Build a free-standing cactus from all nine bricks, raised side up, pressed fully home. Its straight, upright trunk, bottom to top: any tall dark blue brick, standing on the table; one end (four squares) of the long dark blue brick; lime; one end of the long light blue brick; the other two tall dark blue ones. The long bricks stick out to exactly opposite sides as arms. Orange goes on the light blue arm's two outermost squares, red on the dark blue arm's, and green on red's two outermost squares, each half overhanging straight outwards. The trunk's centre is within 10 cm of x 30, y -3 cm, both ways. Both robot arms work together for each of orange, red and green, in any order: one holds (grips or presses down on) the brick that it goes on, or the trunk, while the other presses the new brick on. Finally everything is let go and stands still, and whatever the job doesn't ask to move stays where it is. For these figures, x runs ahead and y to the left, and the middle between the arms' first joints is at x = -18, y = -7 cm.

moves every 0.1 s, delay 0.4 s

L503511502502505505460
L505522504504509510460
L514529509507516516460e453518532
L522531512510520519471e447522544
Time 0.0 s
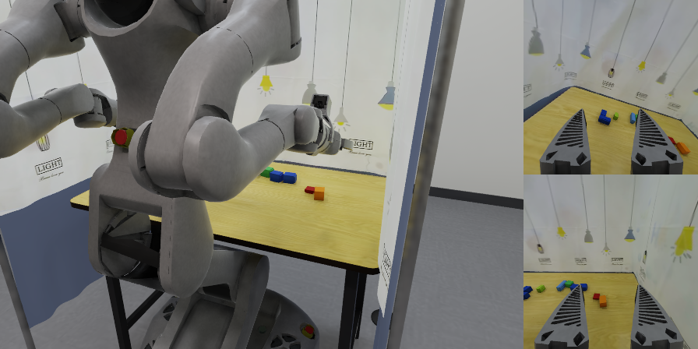C522 R544578493532537587594502465119e468537349 L428578539537536586591470473119e377536383

L528528516512523520479
L532523517512524519500
L534517518513524518500
L536514518514524517500
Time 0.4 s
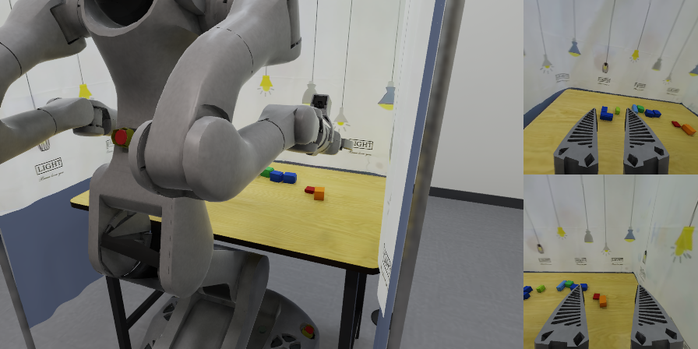C522 R544578493532537587594502465119e468537349 L431587541544537582590487458059e367540391

L537512517514525517500
L537510517514525518500
L536507517515524518500
L534506516515524517500
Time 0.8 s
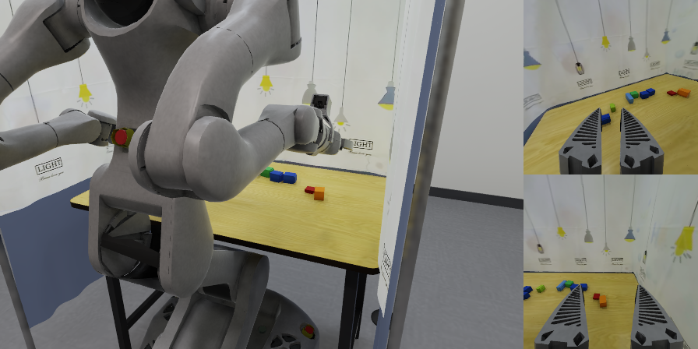C522 R544578493532537587594502465119e468537349 L442597547558539571571518432045e352548412

L531505515514523518500
L528504515515523519500
L525503515515523519500
L521503516515522519500
